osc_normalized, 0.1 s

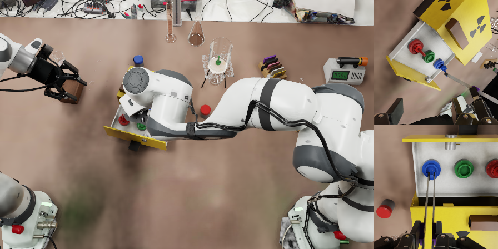R 346 61 237, 36 -9 -93, 24 97 0, 23. L 371 341 272, -14 -75 -64, 54 -60 59, 65. Camera -198 -30 1184, 44 -1 -90, 2 -100 2

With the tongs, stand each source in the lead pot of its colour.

[0.000, 0.000, 0.000, 0.000, 0.000, 0.000, 1.00, 0.000, 0.000, 0.000, 0.000, 0.000, 0.000, -0.46]
